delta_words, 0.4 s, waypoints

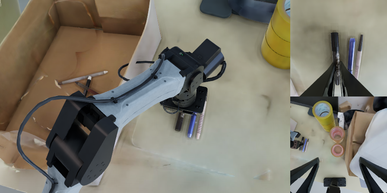R 365 545 255, 2 87 50, 100 1 -5, 98. L 7 839 353, 0 100 10, 96 3 -26, 14. Camera 855, -10 90 42, 99 11 0

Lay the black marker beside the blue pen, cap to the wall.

R right 0 open 1 L right 7 down 1 near 2 cw 1 tipright 2 close 14
